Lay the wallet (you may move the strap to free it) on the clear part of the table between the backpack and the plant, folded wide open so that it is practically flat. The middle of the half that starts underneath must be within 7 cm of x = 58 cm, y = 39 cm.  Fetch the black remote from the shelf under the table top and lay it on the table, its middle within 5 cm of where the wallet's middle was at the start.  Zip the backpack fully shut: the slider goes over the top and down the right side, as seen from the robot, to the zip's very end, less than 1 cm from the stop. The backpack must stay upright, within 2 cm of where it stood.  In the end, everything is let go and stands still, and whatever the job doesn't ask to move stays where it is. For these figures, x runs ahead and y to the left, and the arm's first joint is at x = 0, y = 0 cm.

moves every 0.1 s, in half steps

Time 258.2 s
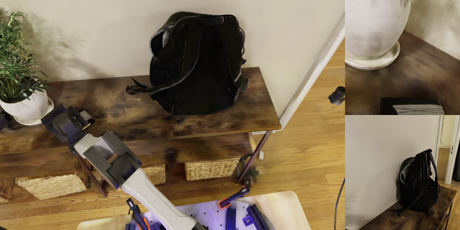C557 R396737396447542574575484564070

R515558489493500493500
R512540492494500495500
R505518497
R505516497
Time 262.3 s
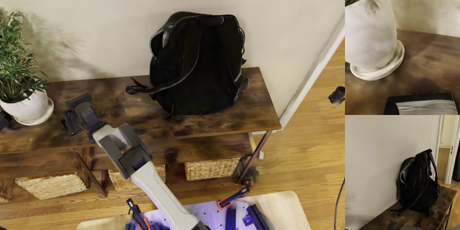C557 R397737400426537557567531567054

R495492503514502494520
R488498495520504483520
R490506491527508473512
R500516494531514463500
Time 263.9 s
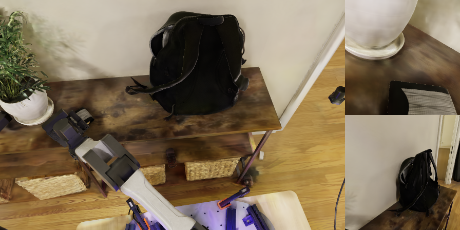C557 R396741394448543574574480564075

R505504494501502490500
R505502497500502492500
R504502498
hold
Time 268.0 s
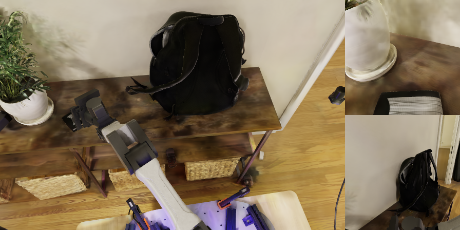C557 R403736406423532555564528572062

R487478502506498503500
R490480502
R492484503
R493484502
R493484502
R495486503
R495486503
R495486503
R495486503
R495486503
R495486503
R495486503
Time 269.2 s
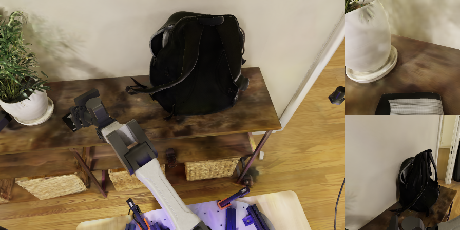C557 R403736406423531556563528572062

R496486504
R497488503
R499490504
R500492503
R500492503
R500492503
R499492501
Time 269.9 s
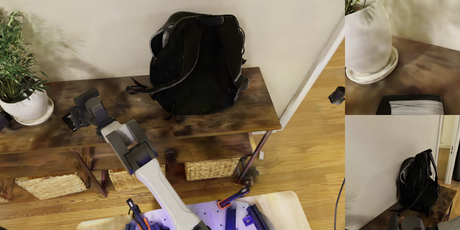C557 R402735406423531556563528572062

R491498495507504490512
R484502488514508478512
R476508481521510468506
R473510476522512461500
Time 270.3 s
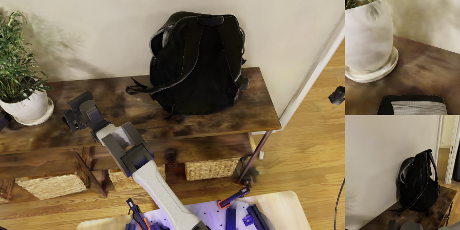C557 R400736405426532559566519572075

R478514480520514456500
R487512491522518455500
R501522501516520458500
R516544506508520459500
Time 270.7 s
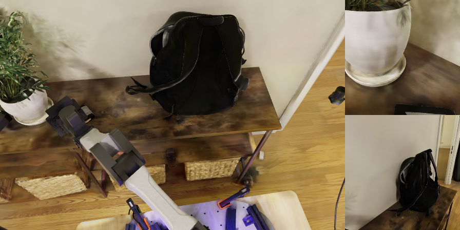C557 R391731401435534568571496570074

R528568501499518462500
R542596498493514466500
R553624489483510468500
R551634482480506471500
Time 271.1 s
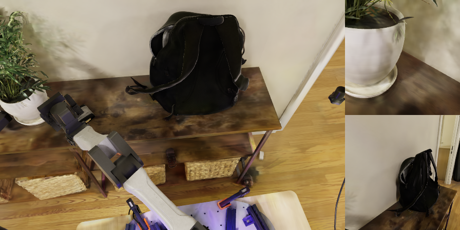C557 R391728404442535573575487565074

R546624482480504477500
R540602488485502481500
R539586495486502485500
R538580497488502486500
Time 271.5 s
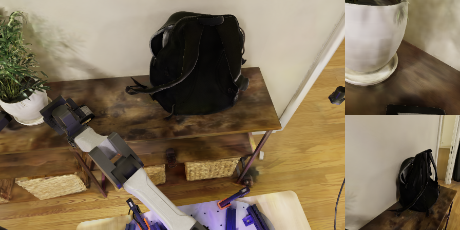C557 R392732403443539572574486566074

R540580498488502486493
R540582498488502486493
R537582495487502488500
R535584491487500488500
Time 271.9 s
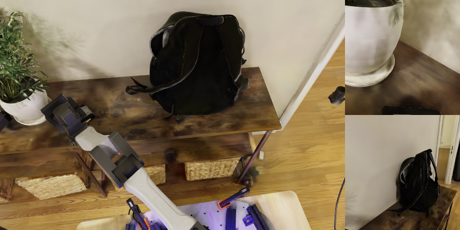C557 R393732405444538573575486565067

R532586488487500488500
R533586487487500488500
R532586486487500488500
R530580487487500488500
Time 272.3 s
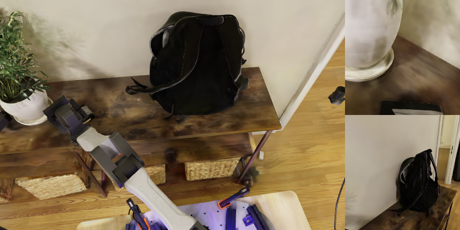C557 R394735405444540573575485565067

R522560488490500491500
R514534491493500493500
R507516495
R507514495
R507514495
R507514495
R505514494
R507512495
R505512497
R504512496
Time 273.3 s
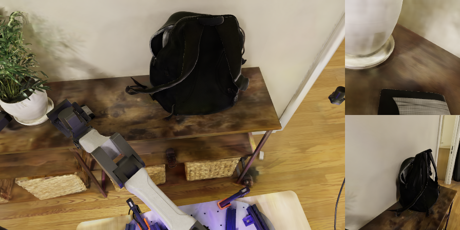C557 R396740404446544571574485566067

R505512497
R504510496
R504510496
R504510496
R504510496
R504510496
R505510497
R504510496
R503508497
R503508497499500499492
R503508497499500499492
R503508497499500499494
R504508498
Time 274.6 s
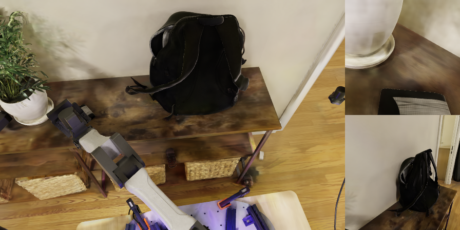C557 R396741404445544571574485566063

R504508498
R504508498
R504508498499500499507
R504508498
R503508497
R503508497
R504508498
R503508497
R504508498
R503508497
R503502503497504506505
R503496508496508513500
R502488513496516523500
R501482517492524533500
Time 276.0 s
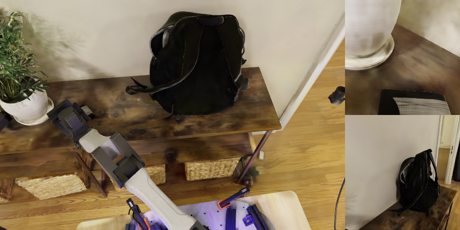C557 R396740404446543572575488564062

R503476524489532542504
R506472529490536547500
R509466535490538550500
R512462540492540554500
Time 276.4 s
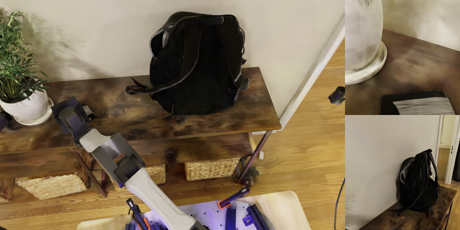C557 R396739405448540575584507555057

R514462542493538550500
R515462540498534544500
R513462539501530538500
R515462540503528535500
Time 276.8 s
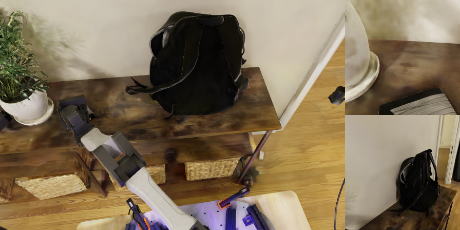C557 R397738406451538579587525542055

R515464537507524528500
R515466535510518519500
R515468535512514514500
R514468532515512511500
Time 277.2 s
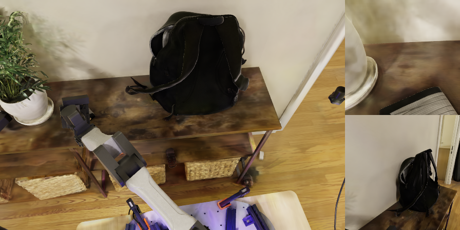C557 R397737407452537580587531538055

R514468532516512509500
R514468532515512508500
R514468532515512508500
R511470529515510508500
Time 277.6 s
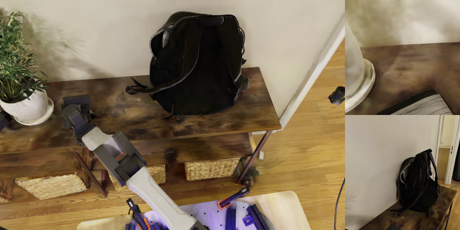C557 R399737409455536582588531535055

R507474522512506508500
R496476513510502507500
R488476505509498505500
R482476500507496507500
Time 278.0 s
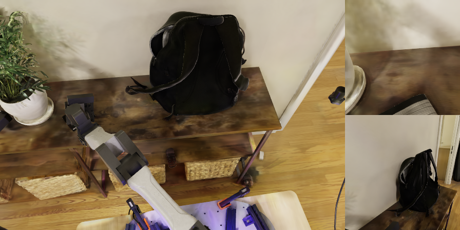C557 R402737411458534584589531532055

R479476497506496505500
R480476498506496505500
R480476498506496505500
R481476497504496504500
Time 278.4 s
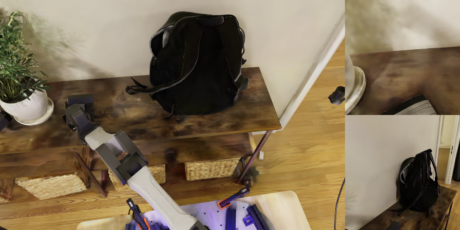C557 R402737412458533585589532532055

R484478499504496504500
R486478501504496504500
R487480499504496504500
R487482499
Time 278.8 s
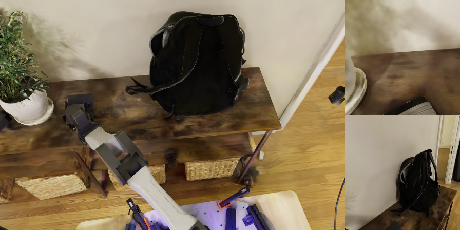C557 R401736412458532585589532533055

R490486499
R491488498
R491490498
R493490499
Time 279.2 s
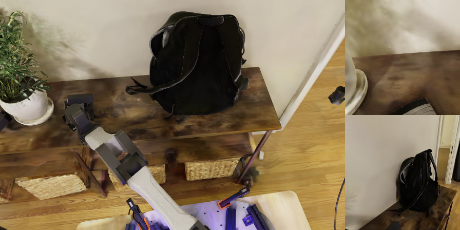C557 R401735412457531585589532533055

R493490499
R496492499
R497492500
R499492501
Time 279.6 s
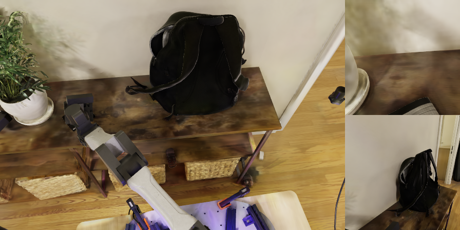C557 R401735412456531585588532534055

R499492501
R494496495505494488518
R491500486510486477518
R486504479514480467509
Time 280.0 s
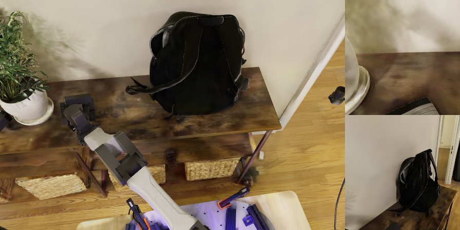C557 R400735411455531584589526538075

R483508474514476461500
R484512473513476458500
R489514474515476457500
R494520476512476454500
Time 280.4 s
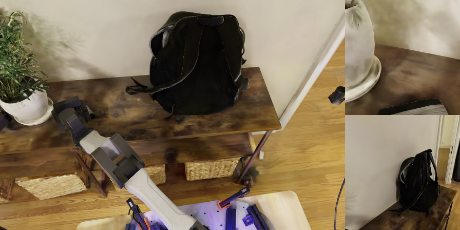C557 R395735407450531581586507550074

R500526476510476453500
R507532477506476452500
R512534481503480455500
R513532482499484462500
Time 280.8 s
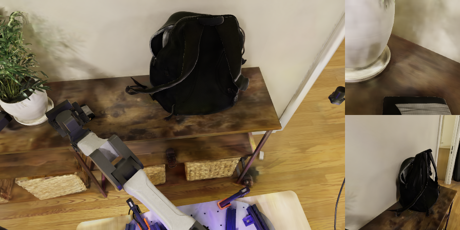C557 R394738404448536577580490559074

R516526488496490472500
R517524493493494481500
R515518495494496486500
R518514500494498489500
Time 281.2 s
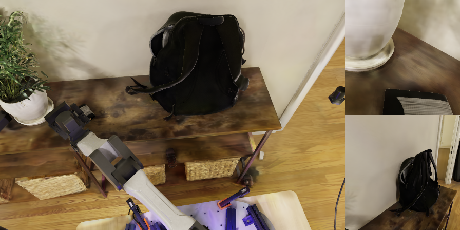C557 R395740403448540575576483563074

R522514506492500490500
R523514507491500492500
R519514503491500492500
R519514503491500492500
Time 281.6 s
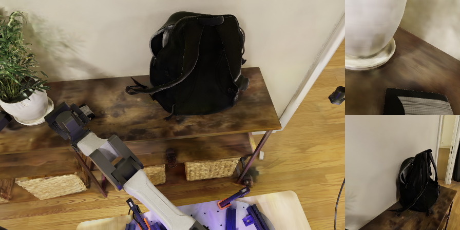C557 R395740403447541574575482564074

R519512503493502493500
R519512503493502493500
R519512503493502493500
R519512503493502493500
R517510502493502493500
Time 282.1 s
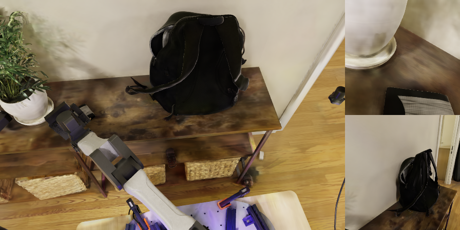C557 R395741402446542573574482565074

R517510502494504495500
R516510503494504495500
R514510502496504496500
R513510501496504496500
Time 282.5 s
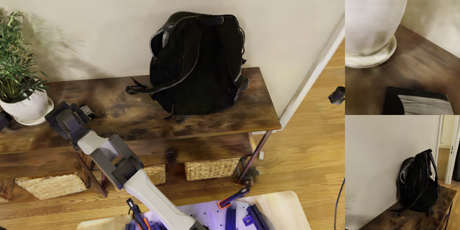C557 R395741403447543572574482565074

R511510502
R510508501
R508508500
R507508501
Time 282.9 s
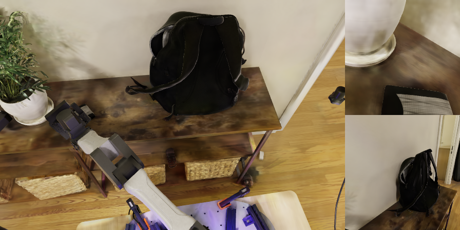C557 R396741403447544572574482565074

R507508501
R506508500
R506508500
R506508500
R506508500
R506506500
R506506500
R506506500
R504506498
R504506498
R501506499500500500489
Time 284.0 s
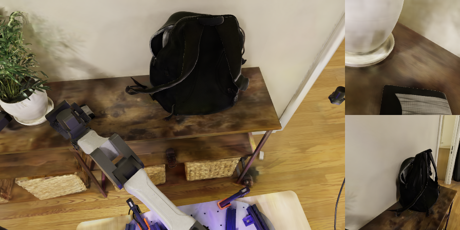C557 R396741403448545573575482564074

R499504499500498500489
R496504496500496500494
R496506496
R497504497499498504493
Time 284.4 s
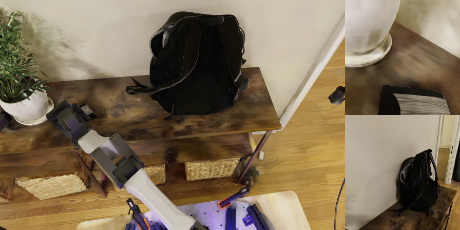C557 R397741404449544573575482563064

R499502501499500507494
R499500504499504510493
R500498506496506513495
R500496508497508516493
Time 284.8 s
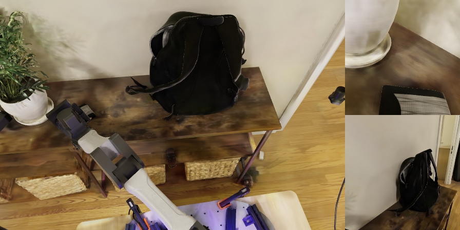C557 R397740404449544574576483563060

R502496510497510519494
R502498510498508514505
R503500508498506511500
R503502508499504510500
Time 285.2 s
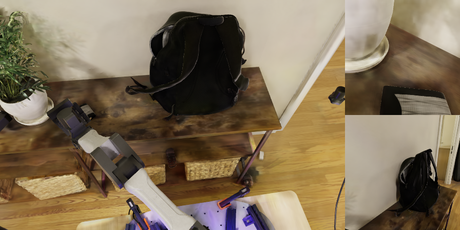C557 R397740404449543575578487561057

R505502507499504507500
R505504507499504507500
R505504507500502506500
R505504507500502506500
R505504507500502506500
R506498511501508511500
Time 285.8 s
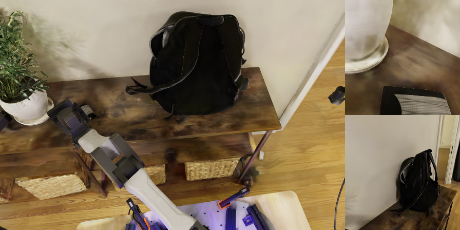C557 R397740404449543575579488560057

R508496515499512516500
R510492519498516520500
R511490521500518521500
R513490525498518523500
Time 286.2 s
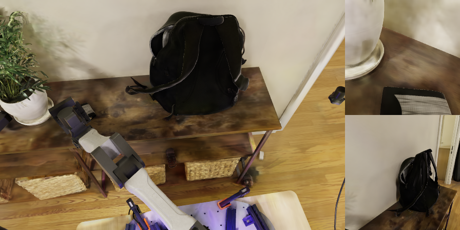C557 R397739405450541577582493557057

R514488526499520526500
R513486528499520528506
R510482528499520531500
R497478519503512527500
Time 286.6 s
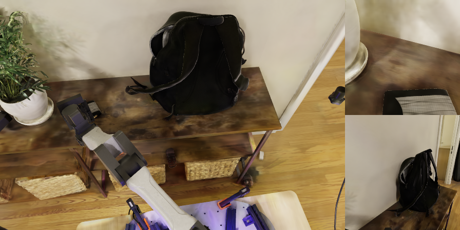C557 R402739409456540580588504547053

R488478511507506519500
R485480505509502514500
R485480505509500511500
R483480504510498509500
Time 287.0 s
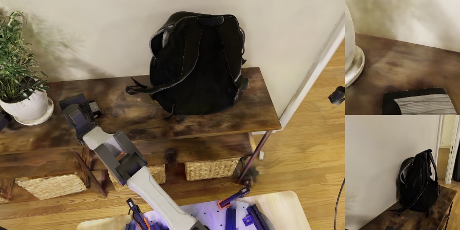C557 R403739410457540581590508544053

R483480504509498508500
R483482504509498508500
R483482504509496508500
R483482504507496507500
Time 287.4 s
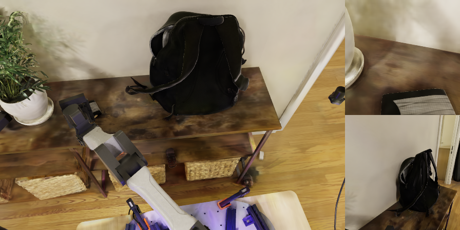C557 R403738410457538582590508543053

R485484502507496507500
R483486501506496505500
R486490501506496505500
R489494498503496503500
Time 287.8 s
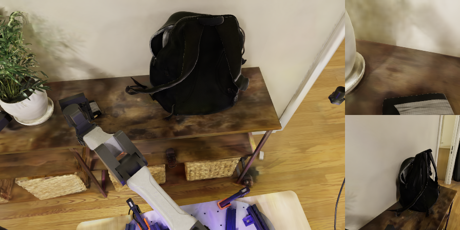C557 R402737411457536583590509543053

R490498496
R491502495
R493502496
R496504496
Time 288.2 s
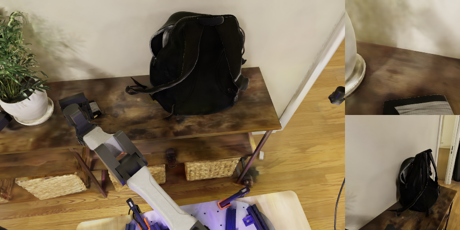C557 R402736411456535583590509544053

R494502497
R496500499
R497496500
R497494500
